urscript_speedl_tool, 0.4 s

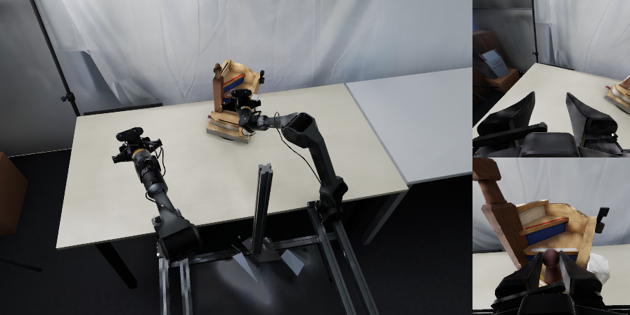R 10 954 1105, -18 23 96, 98 1 18, 30. L -356 861 755, -44 43 79, 88 1 48, 53. Camera 1146, 0 78 63, 100 0 0

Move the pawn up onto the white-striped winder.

speedl(in_tool([0.117, 0.001, -0.023, 0.02, -0.01, -0.01]), a=5) # right
rq_move(210) # right
speedl(in_tool([0.000, 0.000, 0.000, 0.00, 0.00, 0.00]), a=5) # left
rq_move(115) # left
